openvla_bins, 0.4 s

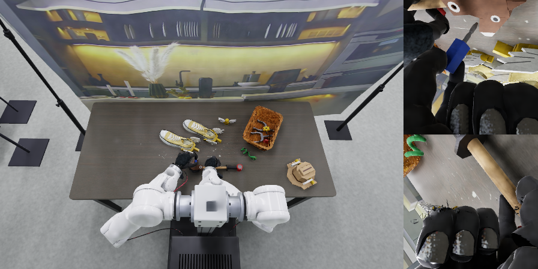R 78 209 1397, 17 47 86, -3 88 -47, 11, tips 12 -146 198, 10 -158 188, 2 -128 109, 15 -127 98, 24 -125 89. L -30 159 1321, 87 24 43, -5 -83 56, 12, tips -7 150 186, -2 162 181, -18 123 105, -6 123 92, 0 126 80. Camera 1347, 2 -47 -88

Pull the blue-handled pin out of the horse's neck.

128 128 128 128 128 128 0 128 128 128 128 128 128 128 128 128 128 128 128 128 128 128 87 119 133 124 76 149 0 128 128 128 128 128 128 128 128 128 128 128 128 128 128 128
